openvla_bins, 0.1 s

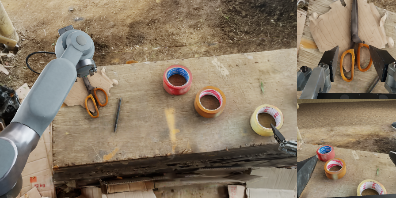R 369 47 984, -39 -69 61, 92 -36 17, 101. L -213 -70 1212, -10 18 98, 91 -38 17, 45. Camera 1192, 0 -41 -91

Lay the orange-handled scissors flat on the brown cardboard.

128 128 128 128 128 128 255 128 128 128 128 128 128 115
